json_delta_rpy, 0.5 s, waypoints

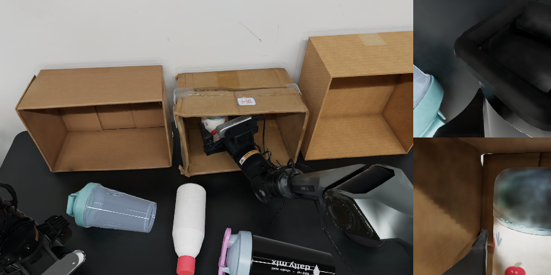R 591 25 82, 88 48 2, 48 -88 1, 81. L 266 376 49, 22 23 -95, -75 66 -1, 82. Camera 15 44 635, 68 1 -73, -2 -100 -3

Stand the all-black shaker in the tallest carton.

{"right": {"position": {"x": -50.5, "y": -25.5, "z": -2.8}, "rotation": {"roll": -0.5, "pitch": 1.1, "yaw": 0.2}}, "left": {"position": {"x": -5.4, "y": -10.6, "z": 43.9}, "rotation": {"roll": 0.4, "pitch": 0.0, "yaw": 0.4}, "grip": 0.65}}
